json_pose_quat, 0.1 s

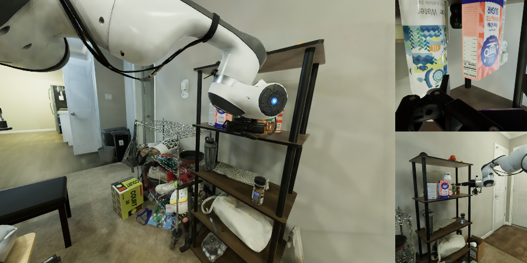R 836 -31 123, 69 73 -6, -73 69 -1, 87. Camera 289 -379 124, 67 71 -20, 73 -68 5
{"arm": {"position": [0.836, -0.031, 0.123], "rotation": [0.633, -0.292, 0.665, 0.268], "gripper": 0.087}}

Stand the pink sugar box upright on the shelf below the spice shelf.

{"arm": {"position": [0.846, -0.014, 0.118], "rotation": [0.619, -0.296, 0.673, 0.274]}}
